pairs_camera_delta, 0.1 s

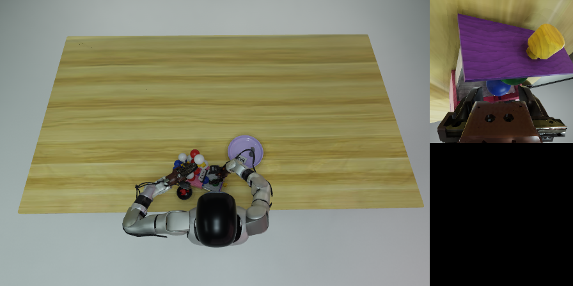R -24 185 1192, -73 44 52, 9 82 -56, 48. L -81 95 975, 86 -51 1, -16 -29 -94, 22. Camera 1230, -2 -36 -93

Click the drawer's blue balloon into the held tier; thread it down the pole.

R: position x=-12 y=+4 z=+6 rotation rx=-2.5 ry=+2.0 rz=+3.7 grip=-1 | L: position x=+0 y=+0 z=+0 rotation rx=+0.0 ry=+0.1 rz=+0.0 grip=-22
